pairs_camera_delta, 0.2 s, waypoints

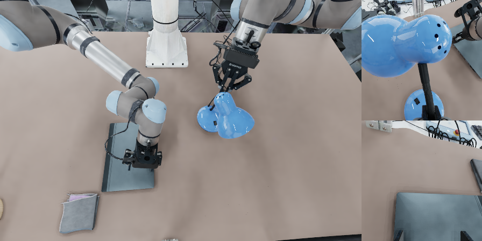R -169 206 635, -29 79 54, -94 -14 -30, 87. L 151 -99 541, -21 73 65, -92 -37 13, 13. Camera 704, 5 -42 -91

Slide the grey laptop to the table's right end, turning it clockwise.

R: position x=+4 y=+0 z=-1 rotation rx=+0.0 ry=+0.1 rz=-0.1 grip=+1 | L: position x=+0 y=+0 z=+0 rotation rx=+0.0 ry=+0.0 rz=+0.0 grip=-13
